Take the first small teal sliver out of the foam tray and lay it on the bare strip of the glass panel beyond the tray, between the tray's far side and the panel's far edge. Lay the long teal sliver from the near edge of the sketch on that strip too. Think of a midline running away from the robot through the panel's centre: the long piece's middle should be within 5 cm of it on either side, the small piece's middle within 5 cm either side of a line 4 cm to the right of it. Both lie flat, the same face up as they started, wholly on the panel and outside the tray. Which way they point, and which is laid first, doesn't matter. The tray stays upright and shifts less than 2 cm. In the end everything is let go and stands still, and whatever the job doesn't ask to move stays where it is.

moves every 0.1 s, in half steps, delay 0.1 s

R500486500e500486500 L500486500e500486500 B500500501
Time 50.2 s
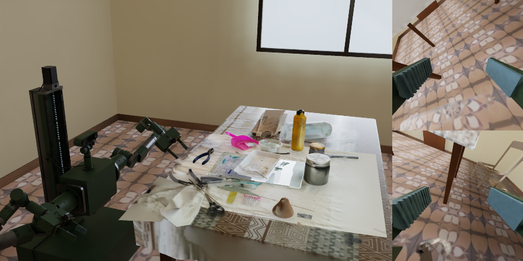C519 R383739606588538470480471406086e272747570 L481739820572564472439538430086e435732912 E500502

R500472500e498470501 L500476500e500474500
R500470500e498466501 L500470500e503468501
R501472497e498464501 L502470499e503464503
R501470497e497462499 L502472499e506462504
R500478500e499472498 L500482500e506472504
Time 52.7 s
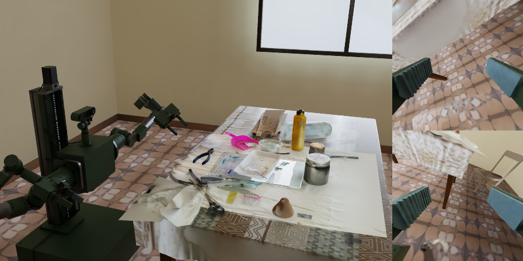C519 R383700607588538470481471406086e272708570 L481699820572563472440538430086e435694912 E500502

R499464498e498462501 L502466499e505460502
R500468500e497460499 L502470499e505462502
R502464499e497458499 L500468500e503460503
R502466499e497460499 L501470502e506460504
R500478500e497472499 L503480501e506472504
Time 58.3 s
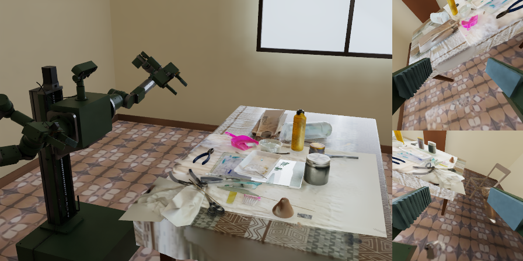C519 R384639606588538470481472406086e273648571 L481639820572563472440538430086e436634912 E500540

B517507500
B518507500
B518508500
B518508500
B518508500
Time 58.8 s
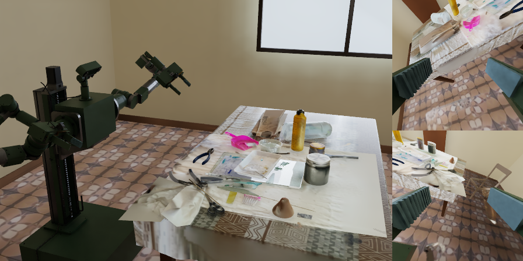C519 R389639606588538470481472406086e278648570 L487639820572563472440538430086e440634912 E500540

B518508500
B518507500
B518507500
B518507500
B518508500
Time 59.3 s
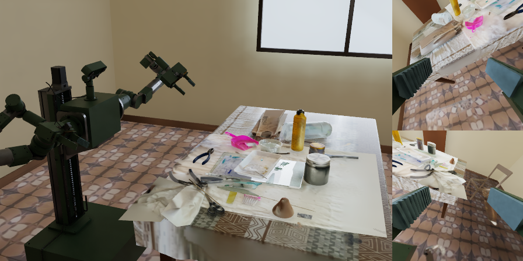C519 R395639606588538470481472406086e284648570 L493639820572563472440538430086e447634912 E500540

B518508500
B518508500
B518508500
B518508500
B518508500
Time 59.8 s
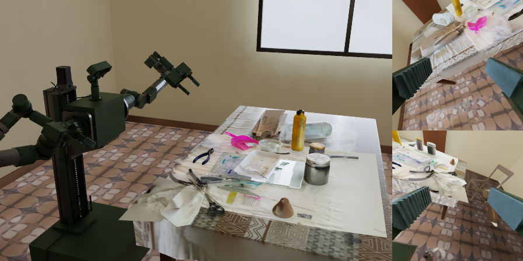C519 R402639607588538470481472406086e291648571 L500639820572563472440538430086e453634912 E500540

B518508500
B518508500
B518507500
B518507500
B518507500
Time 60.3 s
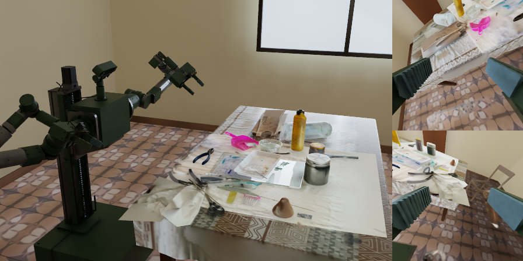C519 R408639607588538470481472406086e297648571 L506639820572563472440538430086e460634912 E500540

B518508500
B518508500
B518508500
B518508500
B518508500
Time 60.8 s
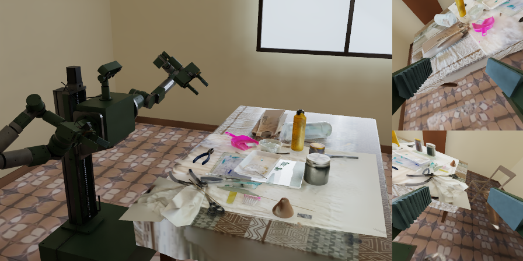C519 R415639607588538470481472406086e304648571 L512639820572563472440538430086e466634912 E500540

B518508500
B518508500
B518508500
B518507500
B518507500
